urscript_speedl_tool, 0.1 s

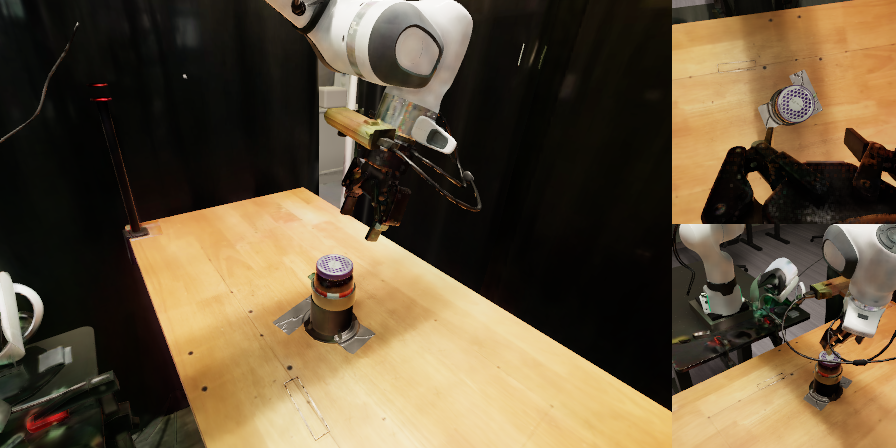R 48 272 506, -31 94 -10, -43 -5 90, 89. Camera 472, 2 47 88, 100 -5 0

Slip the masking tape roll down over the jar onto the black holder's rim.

speedl(in_tool([0.003, -0.003, 0.000, 0.00, 0.00, 0.00]), a=5)
rq_move(0)
